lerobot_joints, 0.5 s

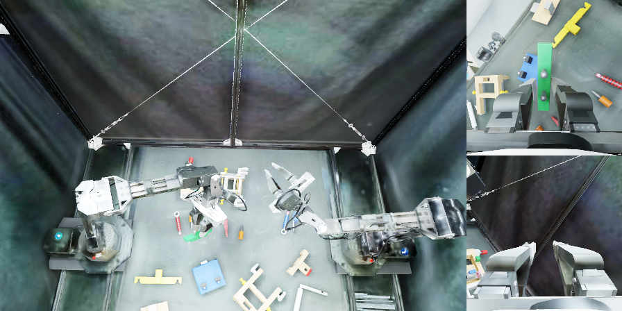R joints 1 -23 39 -100 56 78, 165 -109 364, 80 60 -1, 52 -67 53, 22. L joints 20 16 -2 -31 100 -19, 11 111 196, -60 18 -78, 66 66 -36, 18. Camera -215 28 1236, 44 -2 -90, 1 -100 3
{"right_j1.pos": 1.3, "right_j2.pos": -23.2, "right_j3.pos": 39.0, "right_j4.pos": -100.2, "right_j5.pos": 56.2, "right_j6.pos": 77.8, "right_grip.pos": 35, "left_j1.pos": 20.1, "left_j2.pos": 15.8, "left_j3.pos": -2.3, "left_j4.pos": -31.2, "left_j5.pos": 99.9, "left_j6.pos": -19.3, "left_grip.pos": 29}

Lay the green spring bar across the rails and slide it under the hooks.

{"right_j1.pos": -3.3, "right_j2.pos": -26.8, "right_j3.pos": 37.7, "right_j4.pos": -85.7, "right_j5.pos": 62.4, "right_j6.pos": 66.2, "right_grip.pos": 36, "left_j1.pos": 20.1, "left_j2.pos": 15.8, "left_j3.pos": -2.3, "left_j4.pos": -31.2, "left_j5.pos": 99.9, "left_j6.pos": -19.3, "left_grip.pos": 6}
